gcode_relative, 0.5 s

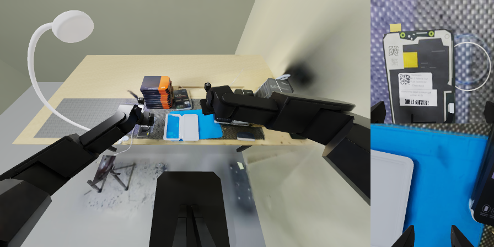R 532 -84 120, 24 5 -97, 20 -98 0, 31. L 513 262 44, 24 -1 -97, -4 -100 0, 86. Base. Camera 219 26 561, 49 1 -87, 1 -100 -1

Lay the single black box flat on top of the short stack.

T1 G91 G1 X3.9 Y10.3 Z-2.8 A0.1 B-0.1 C0.1 S30.6
T2 G91 G1 X-19.7 Y-62.8 Z28.7 A2.8 B-8.5 C-18.7 S64.9
